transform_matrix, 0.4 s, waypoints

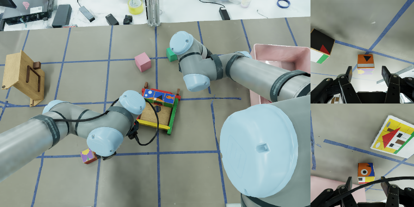R 681 -268 69, 23 -57 -79, 93 37 0, 65. L 327 230 64, -26 56 -79, -91 -42 0, 65. Camera 177 -20 801, 41 3 -91, -2 -100 -4
right matrix: -0.291 0.929 0.228 0.681 0.734 0.370 -0.569 -0.268 -0.613 0.002 -0.790 0.069; gripper: 0.065
left matrix: 0.327 -0.908 -0.263 0.327 -0.714 -0.419 0.560 0.230 -0.619 0.005 -0.786 0.064; gripper: 0.065

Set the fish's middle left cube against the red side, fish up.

right matrix: -0.318 0.914 0.250 0.689 0.722 0.405 -0.561 -0.286 -0.614 0.002 -0.789 0.030
left matrix: 0.326 -0.908 -0.263 0.327 -0.715 -0.419 0.560 0.230 -0.619 0.005 -0.786 0.064
